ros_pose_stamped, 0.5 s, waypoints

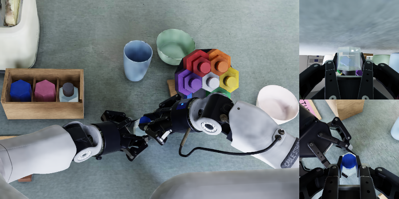R 405 36 65, 34 55 -76, 86 -52 0, 27. L 405 41 21, 39 -77 -51, 89 46 -2, 47. Camera -24 178 845, 53 -17 -83, -11 -99 13
right_pose: {position: {x: 0.4045, y: 0.0359, z: 0.0647}, orientation: {x: -0.818, y: -0.461, z: -0.299, w: 0.168}}
right_gripper: {position: 0.0274}
left_pose: {position: {x: 0.4054, y: 0.0406, z: 0.0214}, orientation: {x: 0.446, y: 0.745, z: -0.264, w: 0.421}}
left_gripper: {position: 0.0470}

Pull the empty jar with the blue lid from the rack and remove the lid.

right_pose: {position: {x: 0.4048, y: 0.0379, z: 0.0687}, orientation: {x: -0.817, y: -0.462, z: -0.303, w: 0.166}}
right_gripper: {position: 0.0000}
left_pose: {position: {x: 0.4053, y: 0.0402, z: 0.0215}, orientation: {x: 0.446, y: 0.746, z: -0.263, w: 0.419}}
left_gripper: {position: 0.0010}
